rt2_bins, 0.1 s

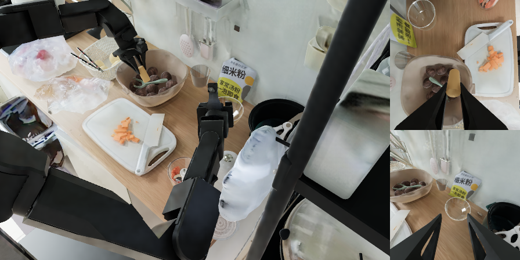R 586 -203 183, 76 52 -39, 60 -79 14, 49. L 544 102 176, 7 -44 -90, -100 3 -9, 24. Camera 13 -628 940, 47 42 -78, 67 -74 0

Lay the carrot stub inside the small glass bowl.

0 126 131 128 128 127 132 127 128 121 128 126 129 126 230
